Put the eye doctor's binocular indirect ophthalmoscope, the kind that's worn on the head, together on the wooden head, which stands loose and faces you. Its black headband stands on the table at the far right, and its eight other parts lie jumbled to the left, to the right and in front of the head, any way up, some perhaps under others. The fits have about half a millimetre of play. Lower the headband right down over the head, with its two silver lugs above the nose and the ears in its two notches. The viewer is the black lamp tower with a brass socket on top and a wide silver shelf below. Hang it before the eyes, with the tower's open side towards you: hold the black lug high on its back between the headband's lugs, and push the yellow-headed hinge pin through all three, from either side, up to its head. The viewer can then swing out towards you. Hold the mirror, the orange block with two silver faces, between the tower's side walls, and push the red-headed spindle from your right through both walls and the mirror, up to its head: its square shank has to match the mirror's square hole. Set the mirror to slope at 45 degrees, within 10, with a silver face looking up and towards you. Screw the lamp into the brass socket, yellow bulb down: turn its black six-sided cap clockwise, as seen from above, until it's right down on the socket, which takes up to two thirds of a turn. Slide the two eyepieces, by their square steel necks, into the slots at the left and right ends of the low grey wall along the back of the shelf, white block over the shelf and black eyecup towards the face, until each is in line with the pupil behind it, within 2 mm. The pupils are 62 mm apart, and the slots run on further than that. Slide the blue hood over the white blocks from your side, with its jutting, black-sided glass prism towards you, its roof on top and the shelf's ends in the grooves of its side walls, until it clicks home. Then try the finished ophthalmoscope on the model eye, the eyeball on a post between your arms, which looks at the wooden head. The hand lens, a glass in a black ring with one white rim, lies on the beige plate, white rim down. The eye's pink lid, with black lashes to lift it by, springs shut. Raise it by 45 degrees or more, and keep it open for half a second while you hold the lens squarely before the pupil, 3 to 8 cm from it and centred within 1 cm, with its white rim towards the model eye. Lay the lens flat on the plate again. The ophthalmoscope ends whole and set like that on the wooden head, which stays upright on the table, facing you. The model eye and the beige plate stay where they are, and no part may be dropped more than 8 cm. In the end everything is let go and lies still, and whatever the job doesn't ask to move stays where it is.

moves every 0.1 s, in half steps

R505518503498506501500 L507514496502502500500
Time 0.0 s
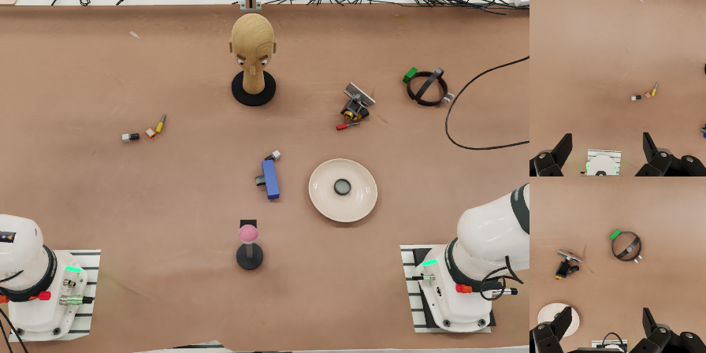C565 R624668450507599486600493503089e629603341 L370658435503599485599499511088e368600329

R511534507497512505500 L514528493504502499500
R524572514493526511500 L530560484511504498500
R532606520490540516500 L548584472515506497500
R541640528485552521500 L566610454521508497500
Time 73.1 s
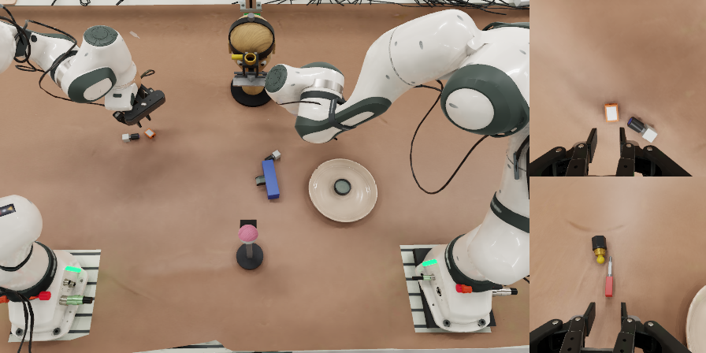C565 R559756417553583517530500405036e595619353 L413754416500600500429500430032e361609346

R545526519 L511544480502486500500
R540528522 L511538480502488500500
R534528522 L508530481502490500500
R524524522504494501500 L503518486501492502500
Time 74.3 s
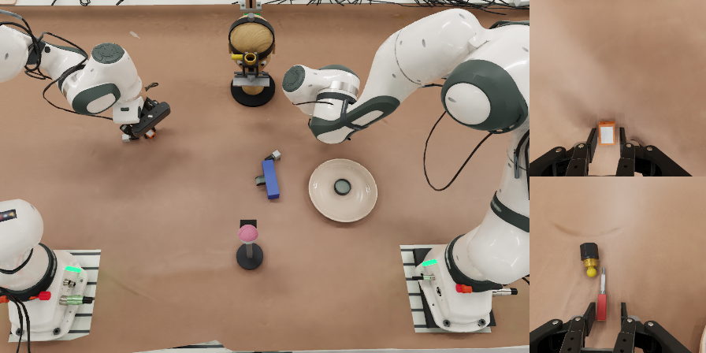C565 R568762418551585514528499404036e597619354 L415764413502600499432500427032e361614353

R496512518505494497500 L501514502503496503500
R496512518505494497500e478510497 L501508504503496503500
R496512518505494497500e478510497 L501506504503496503500
R497512514505494497500 L501502504
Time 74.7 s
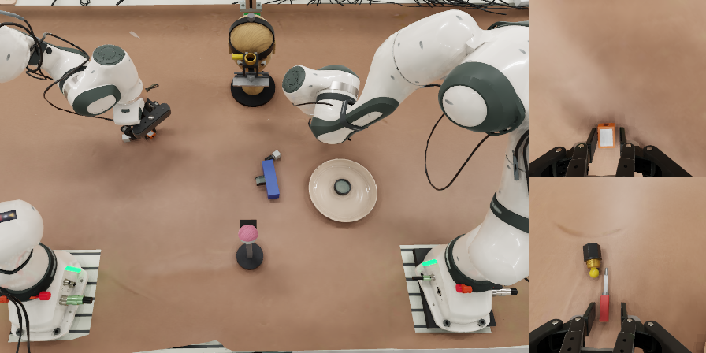C565 R568763419552584516529500404036e596619354 L415766413502600499432500427032e361615354

R496512509503496497500 L501502504503496503500
R496508507 L501502502503496503500
R498504510
R497500512
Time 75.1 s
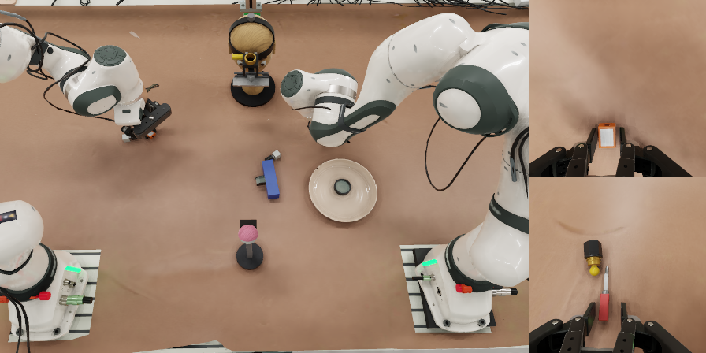C565 R567764419552583517531500405036e594620354 L415766413501600499433500426032e362615354

R498498510
R499498506
L498498501
L496498501
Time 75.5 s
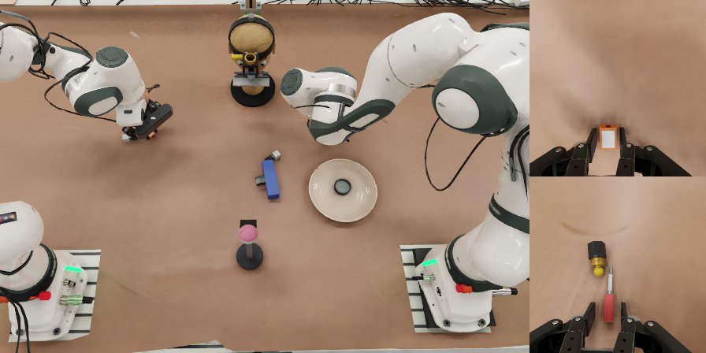C565 R567764420552583518531501405036e594621354 L415766413500600500433500425032e362615354

L496498501
L496498499
L498498500
hold
R500500498500500500464 L498496500500500500468
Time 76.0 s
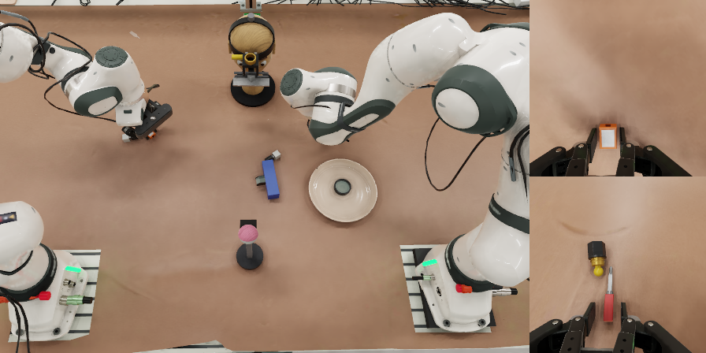C565 R567764420552583518531501405035e594621354 L415766413500600500433500425031e362615354

R500500498500500500464 L498496500500500500468
R500500498500500500466 L498496500500500500470
R500500498500500500483 L498496500500500500479
R501500496500500500489 L498496500500500500479
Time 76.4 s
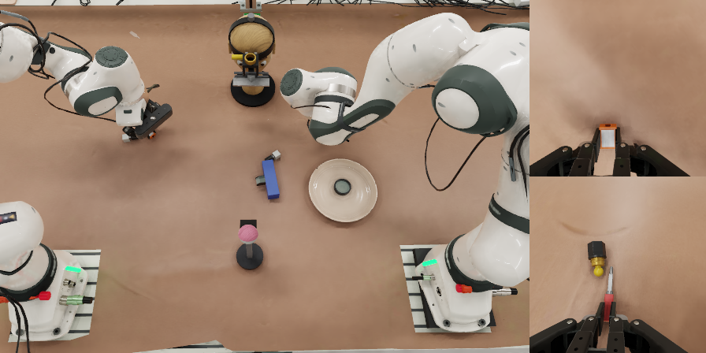C565 R567764420552583518531501405012e594621354 L415766413500600500433500425021e362615354

R501500496500500500489 L498496500500500500479
R501500496500500500489
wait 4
R501482496 L501482496
R501464496 L501466496
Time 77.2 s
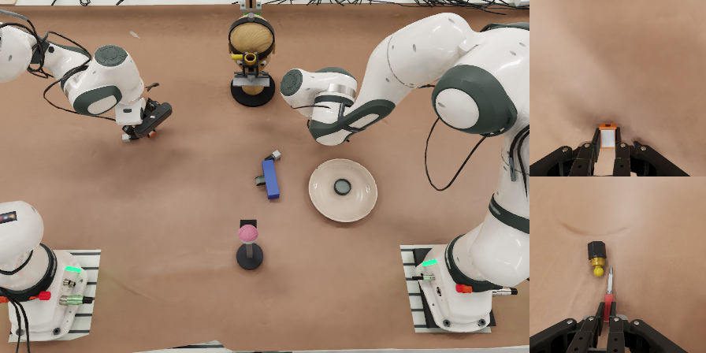C565 R567764420552583518531501405011e594620354 L415765414501600501434501425021e362614353

R499434498498498501490 L503436495502500500490
R499404498496494501490 L504414493504500501490
R492390500484480507490 L525404489515496499490
R486390497473466512490 L546402486527490500490
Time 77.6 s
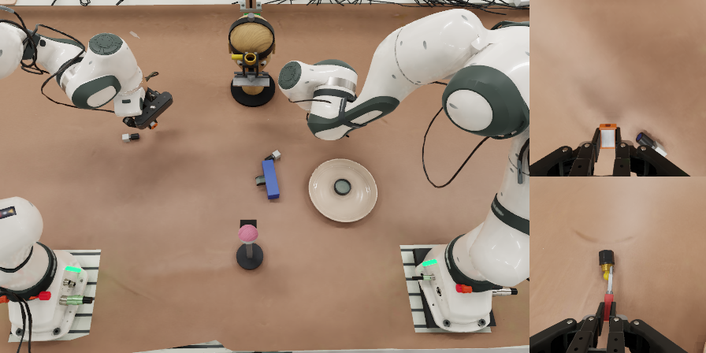C565 R565754422551584520537500407011e597617351 L420753416504600505435506424021e363609346

R481410492461452518490 L583410486544482496490
R493440488468464515490 L572436484536484494490
R486456489463458518490 L581446486540482495490
R487476485472470516490 L567458493534486494490
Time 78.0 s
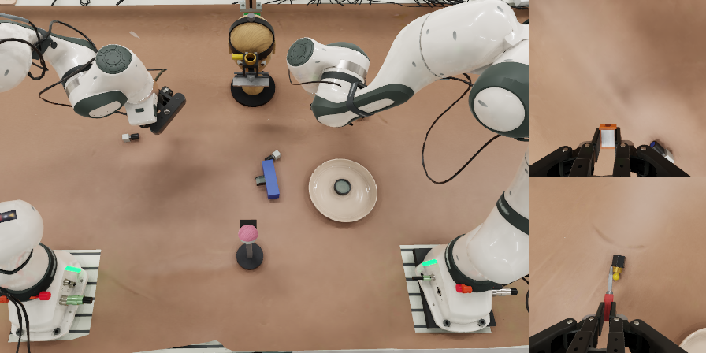C565 R563745424543589517556489418011e603611347 L432744414505597524441523422021e372603335

R476474490466458521490 L575458503537484490490
R480478489475470519490 L579460504534484485490
R475468494470458522490 L589454506537484484490
R481470492479470518490 L588452512537486484490
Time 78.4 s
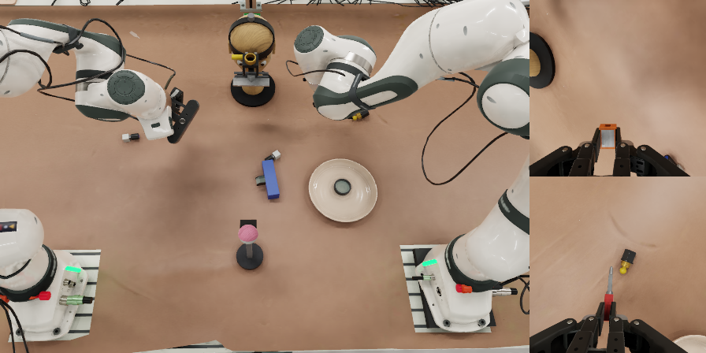C565 R560743424535593513571483431011e606610347 L443739412509591541449540424021e377601331

R475462494474456523490 L603444516541484481490
R481468494481468520490 L588448518537486484490
R474462496476456523490 L614436520548482478490
R469456499475444527490 L639424520558480472490
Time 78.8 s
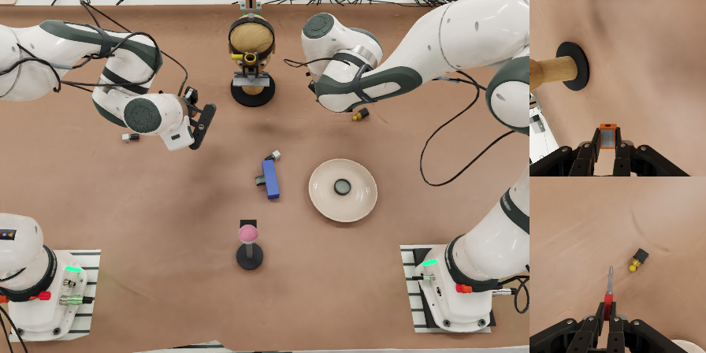C565 R556740425526596510584482450011e608609346 L455732413512579560459559430021e382601329

R463450500472432532490 L666412518568478464490
R460444505475426537490 L688408511571480459490
R459442507477422538490 L696416504568484456490
R457442508483422539490 L677438508557488458490
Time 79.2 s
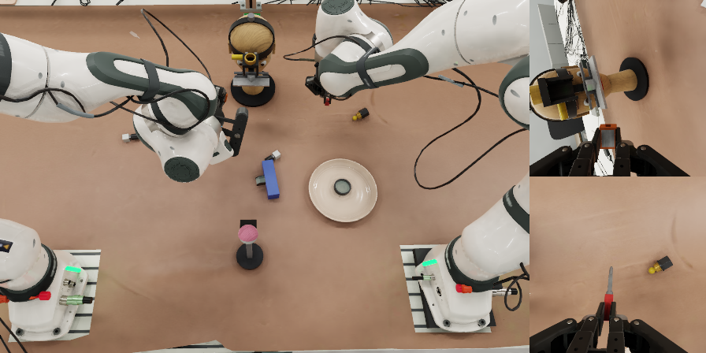C565 R551735425509600502599491487012e612607346 L479715414516547587478588457021e389603328

R455442510487422540490 L655460515546490461490
R452440513490422543490 L614488539530492470490
R451440517494420544490 L585504557520494478490
R450438519498422545490 L553516566509496488490e541550561
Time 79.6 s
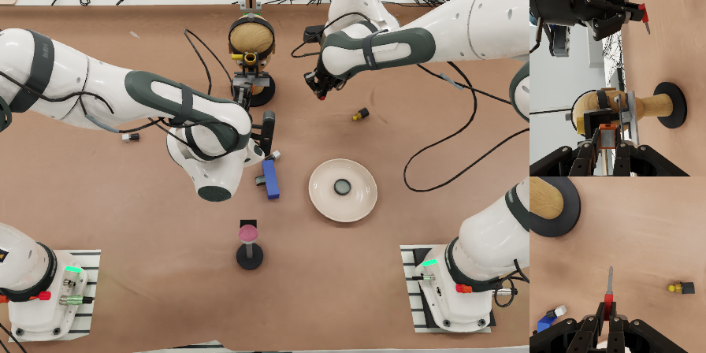C565 R545730426491600496595510528012e615606345 L495708416519527595492596474021e396609337

R450438521501422548490 L531520569504496493490e528540546
R450438521505424548490 L523518552
R450438519507424549490 L523514534
R450438519511426550490 L525514516
